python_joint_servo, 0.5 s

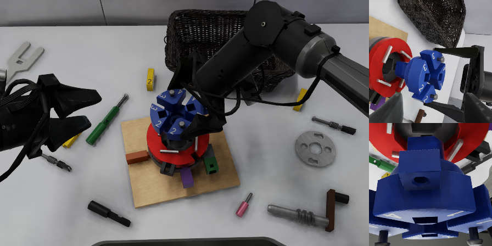R joints 31 111 -92 37 68 97, 312 7 176, -13 59 -80, -97 -23 -1, 93. L joints 0 60 -40 -66 49 3, 267 149 256, 53 -69 -50, 28 -41 87, 46. Camera -9 9 698, 50 -1 -87, -1 -100 1
right.servo_j([0.548, 1.939, -1.609, 0.637, 1.193, 1.690])
right.gripper.move(0.093)
left.servo_j([-0.001, 1.050, -0.702, -1.149, 0.863, 0.055])
left.gripper.move(0.046)

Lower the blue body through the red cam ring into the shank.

right.servo_j([0.547, 1.950, -1.535, 0.657, 1.115, 1.661])
right.gripper.move(0.053)
left.gripper.move(0.047)
